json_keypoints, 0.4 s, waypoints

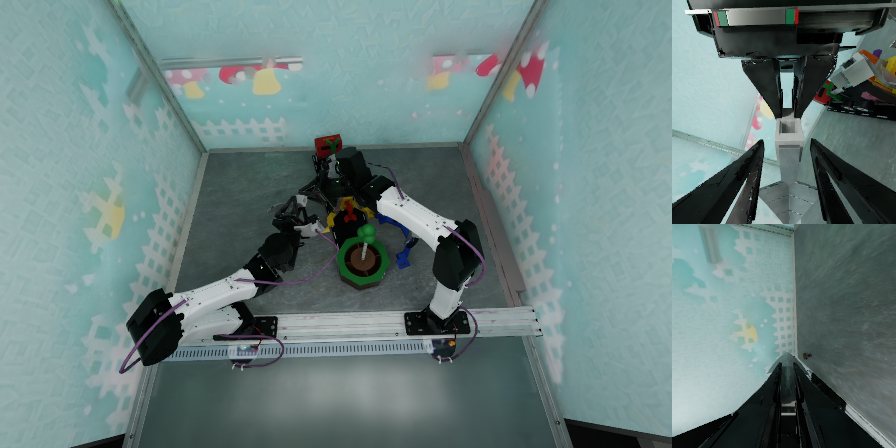R 332 99 269, 16 90 -40, -5 -39 -92, 12. L 296 117 264, 99 -15 2, -4 -39 -92, 46. Camera -148 6 953, 48 0 -88, -2 -100 -1
{"right": {"points": [313.3, -9.1, 316.2, 332.8, 105.7, 283.2, 331.3, 93.2, 254.0]}, "left": {"points": [177.3, 134.8, 261.8, 294.5, 103.5, 234.0, 297.2, 129.6, 294.8]}}

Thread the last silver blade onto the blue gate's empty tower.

{"right": {"points": [313.1, -10.5, 316.5, 331.3, 102.1, 278.1, 330.3, 94.3, 259.8]}, "left": {"points": [171.3, 135.9, 260.3, 288.5, 104.8, 231.6, 291.4, 131.0, 293.4]}}
